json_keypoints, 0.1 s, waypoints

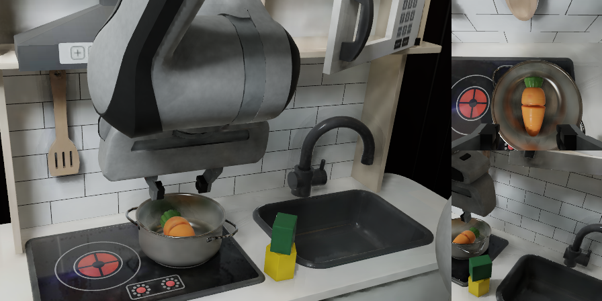R 428 144 170, 24 0 -97, 0 -100 0, 47. Camera -112 347 460, 83 -40 -38, -41 -91 6
{"arm": {"points": [399.5, 144.0, 286.1, 428.6, 178.0, 169.7, 428.3, 110.5, 169.5]}}

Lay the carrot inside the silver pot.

{"done": true}
